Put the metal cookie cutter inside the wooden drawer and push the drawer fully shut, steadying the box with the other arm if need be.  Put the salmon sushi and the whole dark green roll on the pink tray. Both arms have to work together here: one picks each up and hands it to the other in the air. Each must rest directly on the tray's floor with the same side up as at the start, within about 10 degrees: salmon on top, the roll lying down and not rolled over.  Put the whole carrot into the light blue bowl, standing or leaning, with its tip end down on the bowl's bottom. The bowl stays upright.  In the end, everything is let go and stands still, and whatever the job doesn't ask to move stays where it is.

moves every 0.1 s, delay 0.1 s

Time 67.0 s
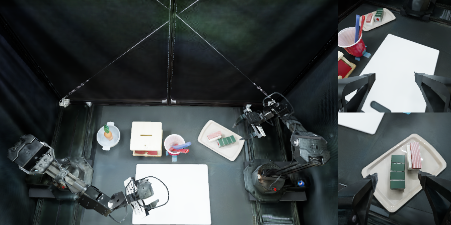C564 R588776355429566476467498594062 L491756287567567532458499591063

hold
hold
hold
hold
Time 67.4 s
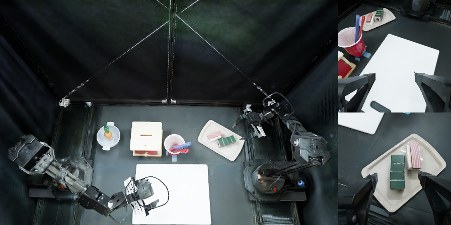C564 R588776355428566476467498594062 L491756287567567532458499591063

hold
hold
hold
hold
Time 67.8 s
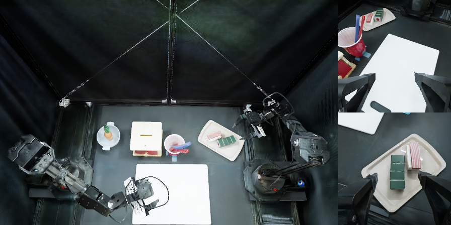C564 R588776355428566476467498594062 L491756287567567532458499591063

done
